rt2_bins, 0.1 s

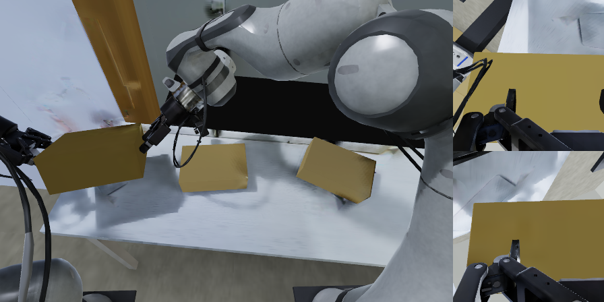R 420 215 182, -47 70 -53, -85 -20 49, 87. L 368 433 183, -17 -77 -61, 85 20 -49, 88. Camera -6 3 711, 61 -5 -79, -2 -100 4

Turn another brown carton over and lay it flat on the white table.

0 129 128 131 130 141 125 2 129 127 131 118 138 133 0
